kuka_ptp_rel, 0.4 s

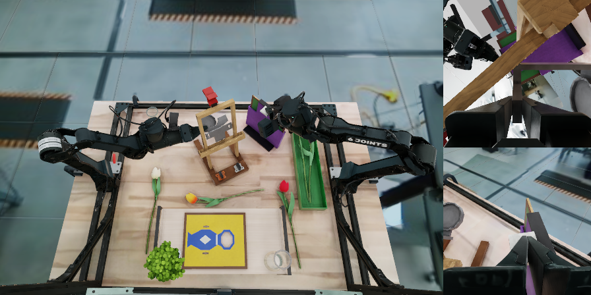R joints -22 71 50 -13 25 15, 214 -151 228, 70 53 -49, 60 -80 0, 0. L joints 24 84 28 50 2 -60, 154 79 198, 36 -93 -7, 42 23 -88, 10. Camera -311 7 1040, 42 1 -91, 1 -100 0

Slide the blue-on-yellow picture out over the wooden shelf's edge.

R: PTP_REL {A1 4.15, A2 -4.70, A3 4.90, A4 -12.61, A5 0.90, A6 2.21}
L: GRIP(0.0)
